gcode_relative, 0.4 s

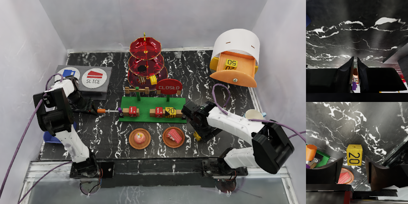R 160 -215 49, 21 -35 -91, -87 -50 -1, 63. L 294 334 18, -5 -12 -99, 100 -6 -4, 5. Camera -189 3 940, 51 1 -86, -1 -100 -2

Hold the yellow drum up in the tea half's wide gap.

T1 G91 G1 X-0.4 Y-0.5 Z-11.4 A0.0 B0.0 C0.0 S62.0
T2 G91 G1 X0.0 Y0.0 Z0.0 A0.0 B0.0 C0.0 S4.2
